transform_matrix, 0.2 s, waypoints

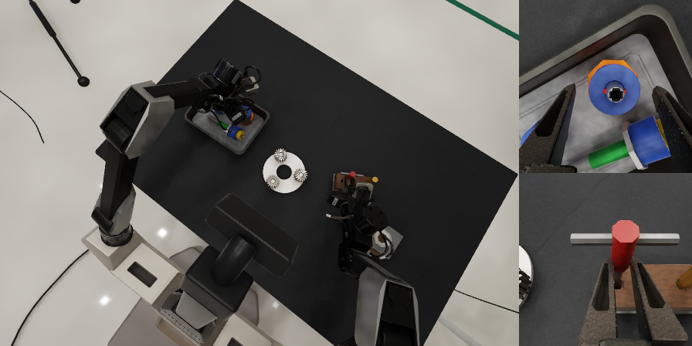R 484 -142 99, 80 44 -42, 48 -88 0, 15. L 489 248 71, 44 -23 -87, -47 -88 0, 62. Camera 208 -21 855, 18 13 -98, 59 -80 0
right matrix: 0.363 0.482 0.798 0.484 0.202 -0.876 0.438 -0.142 0.910 0.002 -0.415 0.099; gripper: 0.015
left matrix: 0.769 -0.467 0.436 0.489 -0.406 -0.884 -0.232 0.248 0.494 0.002 -0.869 0.071; gripper: 0.062

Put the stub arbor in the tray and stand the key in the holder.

right matrix: 0.385 0.482 0.787 0.485 0.224 -0.876 0.427 -0.145 0.895 0.012 -0.445 0.093; gripper: 0.000
left matrix: 0.774 -0.467 0.428 0.489 -0.407 -0.884 -0.231 0.248 0.486 0.005 -0.874 0.070; gripper: 0.064
